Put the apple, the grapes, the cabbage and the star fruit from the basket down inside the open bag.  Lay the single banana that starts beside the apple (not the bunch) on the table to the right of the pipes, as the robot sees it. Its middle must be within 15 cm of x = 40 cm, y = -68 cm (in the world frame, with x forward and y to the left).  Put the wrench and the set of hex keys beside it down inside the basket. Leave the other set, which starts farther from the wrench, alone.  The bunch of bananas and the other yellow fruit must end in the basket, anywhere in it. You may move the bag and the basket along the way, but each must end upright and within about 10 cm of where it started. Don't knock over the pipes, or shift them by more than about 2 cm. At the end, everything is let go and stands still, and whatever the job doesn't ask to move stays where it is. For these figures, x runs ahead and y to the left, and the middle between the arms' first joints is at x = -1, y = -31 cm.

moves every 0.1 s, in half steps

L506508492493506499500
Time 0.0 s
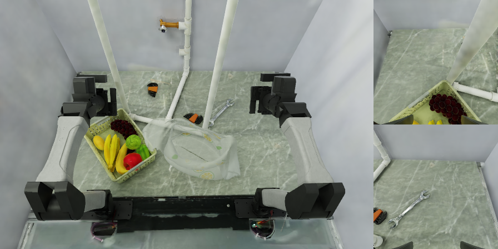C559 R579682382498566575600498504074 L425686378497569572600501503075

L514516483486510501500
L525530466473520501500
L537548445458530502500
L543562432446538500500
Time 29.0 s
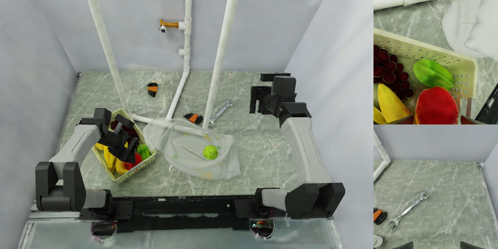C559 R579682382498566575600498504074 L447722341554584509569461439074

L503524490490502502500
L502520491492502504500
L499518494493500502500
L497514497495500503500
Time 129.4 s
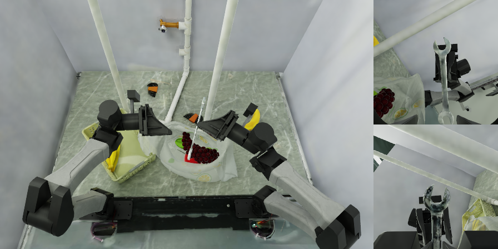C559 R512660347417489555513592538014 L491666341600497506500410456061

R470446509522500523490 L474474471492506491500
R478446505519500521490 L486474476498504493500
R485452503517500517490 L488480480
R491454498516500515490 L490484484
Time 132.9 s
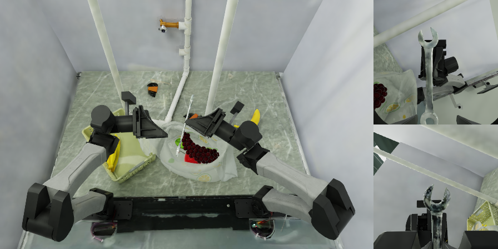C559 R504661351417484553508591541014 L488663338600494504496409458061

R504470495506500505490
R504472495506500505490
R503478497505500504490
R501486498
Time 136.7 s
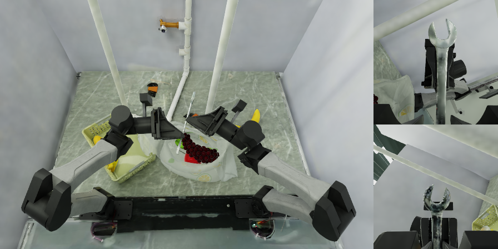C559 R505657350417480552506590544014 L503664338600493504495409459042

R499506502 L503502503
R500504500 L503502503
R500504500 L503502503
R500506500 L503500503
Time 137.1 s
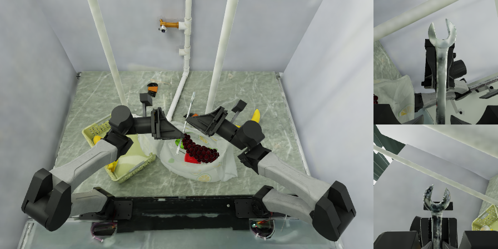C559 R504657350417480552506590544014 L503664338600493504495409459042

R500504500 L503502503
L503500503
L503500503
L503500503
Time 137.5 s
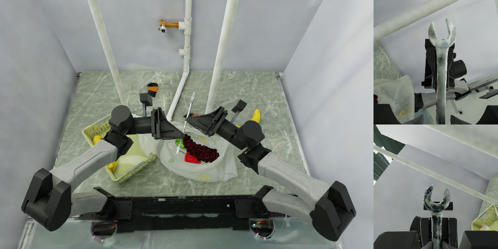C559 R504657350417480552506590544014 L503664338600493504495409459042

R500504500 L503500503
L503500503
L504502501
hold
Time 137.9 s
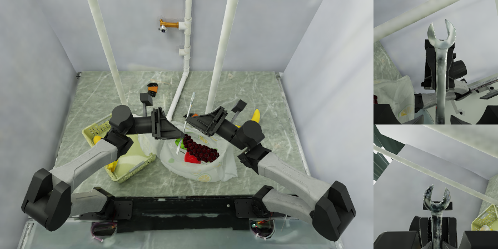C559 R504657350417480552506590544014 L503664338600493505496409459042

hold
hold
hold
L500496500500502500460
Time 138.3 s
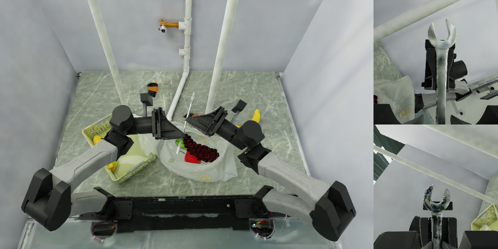C559 R504657350417480552506590544014 L503664338600493505496409459035

L501492496500502500460
L501492496500502500473
L501496496500502500486
L500496497500502500486
L500496497500502500486
L500496497
L501496496
L501496496
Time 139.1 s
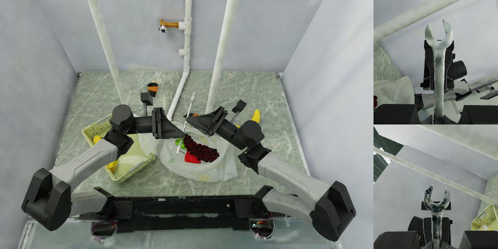C559 R505657351418481553506590543014 L504664338600493505496409459014

L500496497
L501496496
L501496496
L501496496
L501496496
L501496496
L501496496
L500498497
L500498497
hold
hold
hold
L500498497
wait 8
R498502499500500500527
R498502499500500500527
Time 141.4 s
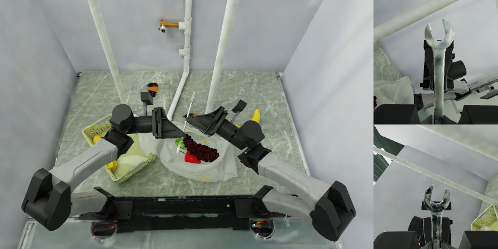C559 R505657350417479553506590544026 L504663338600494504496409459014

R498502499500500500525
R500508503
R499512504 L497498503
R501512506 L497498503
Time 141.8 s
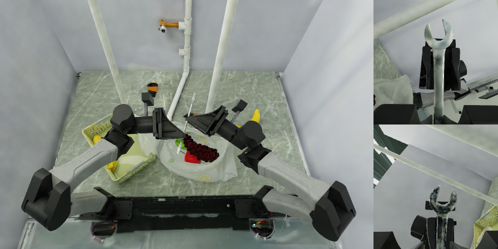C559 R505656350417478551504589545041 L504664337600494504496408460014

R501512506 L497498503
R501512506 L497498503
R499512507 L497498503
R499512507
R501512506
R499512507
R512516502495506496500 L487500497
R524522499494508495500 L474500494503502500490
R543534501491520492500 L452512502496496502490
R555546511488532490500 L437522505489492507490
R569558520482542488500 L434526524484478513490
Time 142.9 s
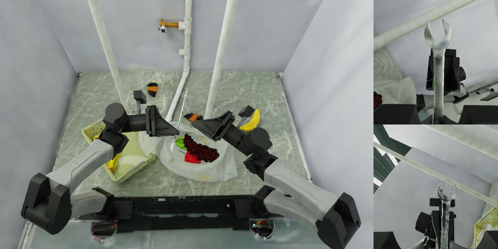C559 R510655346420475555505588547041 L497663340599494509498409459014

R578568527479550485500 L443530541478468518490
R584566530479550485500 L450530549478460521490
R584562530480550486500 L453522555480454525490
R581558530480544486500 L452508553487450528490
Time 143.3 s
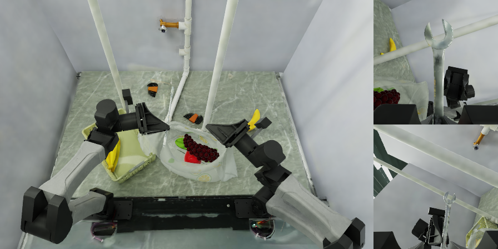C559 R522656344431475568513588546041 L489666347596505526513405470014

R580558529482540488500 L448500551493448531490
R582548533485536490500 L442508543494448533490
R583540534487532494500 L436520538490448538490
R580534541487530494500 L429530530487450541490
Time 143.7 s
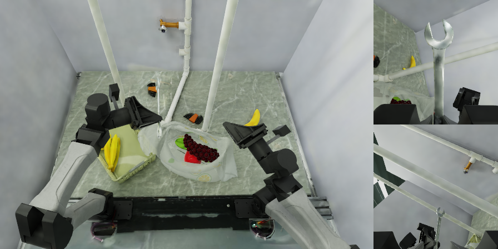C559 R537655347446471579521587546041 L482664354586519548533408477014

R572536545484528495500 L424534524486452543490
R551542539480520496500 L419536514488454544490
R536540532480514499500 L415536506489458545490
R518536519482506501500 L414538498488462547490
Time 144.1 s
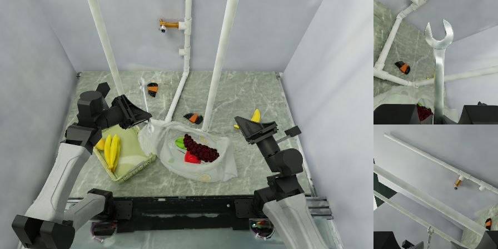C559 R546656352457472586528586542041 L472666358568537563553416491014

R509536515482502501500 L413540493487464548490
R504534511483502502500 L413546486484468549490
R503534513483502502500 L411550482482470550490
R504532514483502502500 L414556479480474550490
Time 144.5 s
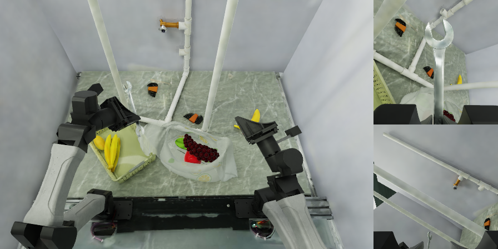C559 R546656352456473586528586542041 L460671357549554569570429505014

R506530512483502502500 L415560478477476551490
R506528512483502502500 L418566477472480550490
R506528512483504502500 L418572477468482549490
R506528512482504503500 L422578475465486549490
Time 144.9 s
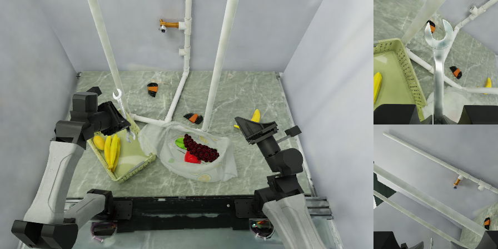C559 R546657352456473585528586542041 L451679355529570565583447519014

R506528512482504503500 L423580471464488548490
R506528512483504502500 L427578469464492548490
R506528512485504503500 L428576468462494547490
R506528512485504503500 L431576467461496545490
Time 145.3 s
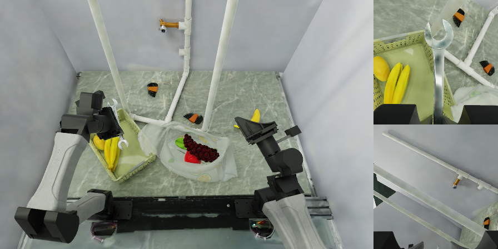C559 R546657352456473585528586542041 L442689352512584552590469529014

R506526512485504503500 L434580464459498544490
R506526512485504503500 L441580465463500539490
R506526512485504503500 L448584466465502536490
R506526512485504503500 L466590478472500529490
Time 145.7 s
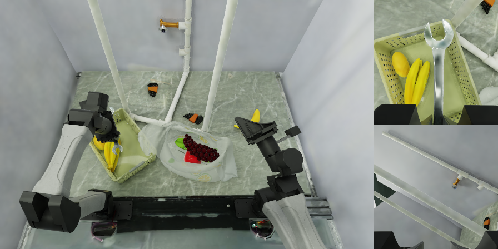C559 R546657352456473586528586542041 L436699350498592539594488533014

R506526512485504503500 L483594492479498519490
R506526512485504503500 L499594504487500513490
R507522511487504503500 L509590515497500507490
R505516509492504501500 L514586521501498506490
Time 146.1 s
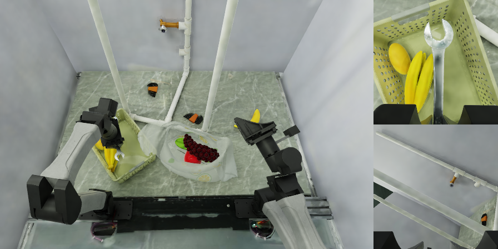C559 R546659352456477586527588538041 L436712349494595530595496532014

R505510507494504501500 L514582521503496505490
R505506507 L513580519503496505490
R505506507 L511576514502496504490
R505504507 L505556509501496506490
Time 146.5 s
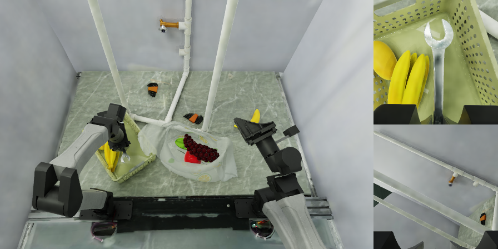C559 R546660352456478587527589537041 L440722351494595530595496531014

R505504507 L502550510501496506490
R505504507 L502546507502496504490
R505504507 L499544502501496506490
R505504507 L498544496498496506490
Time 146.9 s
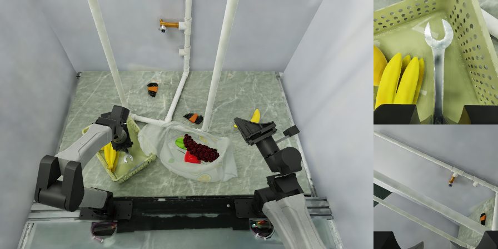C559 R546660352456478587528589537041 L441727353494595530595496531014

R503504505 L498542496498496506490
R503504505 L498542496499496504490
R503504505 L495536493498496506490
R503504505 L493534489497498507490
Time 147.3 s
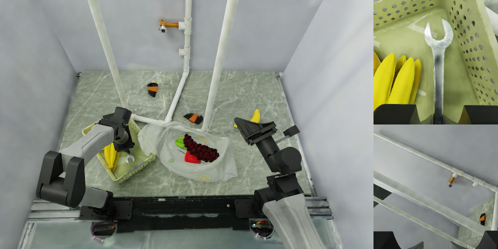C559 R546660353456478587528589537041 L442730353494595530595496532014

R503504505 L493534487495498506490
R503504505 L494536482494498508490
R502504504 L492538478492498507490
R502504504 L492532478492498507490
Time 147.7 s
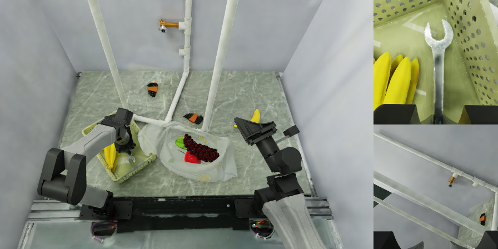C559 R546660353456478587528589537041 L442732353494595529595497531014

R502504504 L490526481495498506490
R503504505 L490522484495498506490
R503504505 L491522485495498506490
R502504504 L490522484495498506490
R502504504 L490520484495498506490
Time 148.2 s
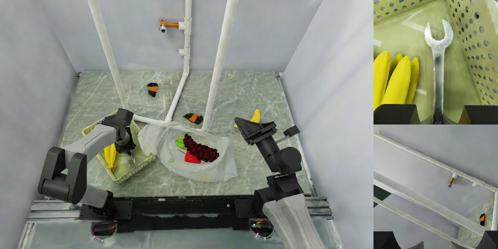C559 R547660353457478587528589536041 L442733353494596528595497531014

R502504504 L491520485498498506490
R502504504 L491520485498498506490
R500504503 L491520485498498506490
R500502503 L490518484496498505490
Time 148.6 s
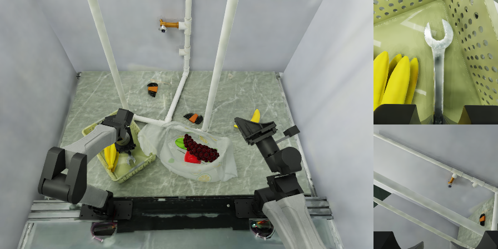C559 R547660353457478587528589536041 L442733353494596529595497531014

R500504503 L490518484495498506490
R502502504 L491514485496498505490
R502502504 L492512488498498506490
R502502504 L492512488496498505490
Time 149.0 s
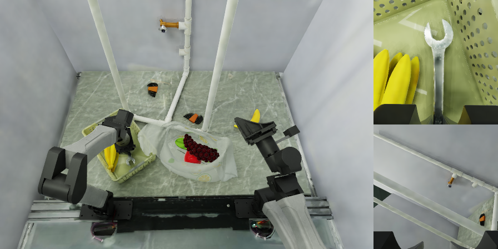C559 R547660353457478587528589536041 L442734352493596528595498531014

L492512488496498505490
L493512489
L493512489
L493512489
L492512488
L492512488
L493512489
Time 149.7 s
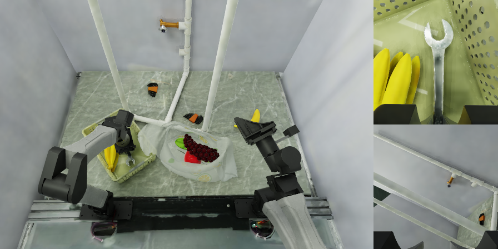C559 R547660353457479588528589536041 L442734352492596528595498531014

L493510492
L493510492
L493510492
L493508492
L493508492
L493508492497498503527
L493508492497498503527
L493508492497498503524
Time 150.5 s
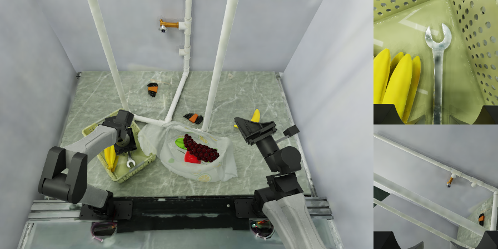C559 R547660353457479588528589535041 L442734352492596528595499532039

L495508491
L495508491
L496508489
L498508490
L498508490
L498508490
L498508490
L491496482
L486482473493502502500
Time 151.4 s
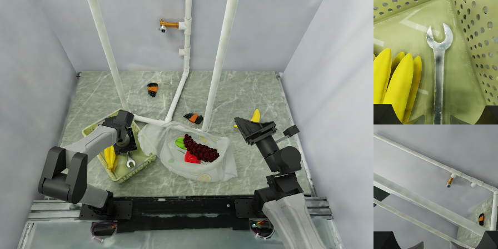C559 R547660353457479588528589535041 L442734352491596528595499532040

L475452451486504504500
L466424431478506505500
L457388426479506504500
L455360435483508502500
